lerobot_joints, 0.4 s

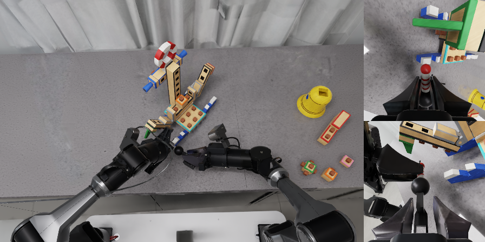R joints 21 81 -38 93 53 -77, 241 -19 91, 21 90 -38, 62 -42 -67, 28. L joints -45 80 -67 7 47 -106, 272 41 100, 45 -35 -82, 69 -45 57, 13. Camera -6 -8 888, 42 1 -91, -2 -100 -2
{"right_j1.pos": 20.6, "right_j2.pos": 81.2, "right_j3.pos": -38.5, "right_j4.pos": 92.7, "right_j5.pos": 53.0, "right_j6.pos": -76.7, "right_grip.pos": 29, "left_j1.pos": -45.3, "left_j2.pos": 79.7, "left_j3.pos": -66.9, "left_j4.pos": 7.3, "left_j5.pos": 47.2, "left_j6.pos": -105.7, "left_grip.pos": 13}

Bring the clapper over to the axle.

{"right_j1.pos": 21.0, "right_j2.pos": 80.9, "right_j3.pos": -38.8, "right_j4.pos": 92.8, "right_j5.pos": 53.3, "right_j6.pos": -77.0, "right_grip.pos": 0, "left_j1.pos": -45.2, "left_j2.pos": 79.7, "left_j3.pos": -66.8, "left_j4.pos": 7.3, "left_j5.pos": 47.1, "left_j6.pos": -105.8, "left_grip.pos": 0}
